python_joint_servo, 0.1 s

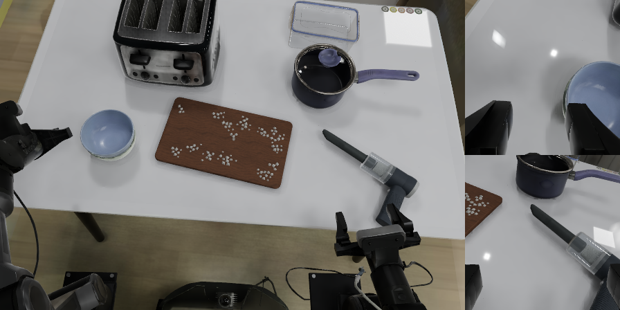R joints 7 12 -8 -5 21 -3, 182 -276 158, 91 7 -42, 16 -97 19, 87. L joints 28 81 -53 -17 34 13, 318 415 180, 62 16 -77, 33 -94 7, 35. Camera -4 5 873, 40 0 -92, 4 -100 2
right.servo_j([0.122, 0.204, -0.139, -0.083, 0.364, -0.055])
right.gripper.move(0.087)
left.servo_j([0.480, 1.405, -0.924, -0.289, 0.591, 0.231])
left.gripper.move(0.035)

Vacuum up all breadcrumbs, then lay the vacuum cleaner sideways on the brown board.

right.servo_j([0.130, 0.319, -0.233, -0.120, 0.453, -0.097])
left.servo_j([0.506, 1.310, -0.837, -0.185, 0.494, 0.130])
left.gripper.move(0.036)
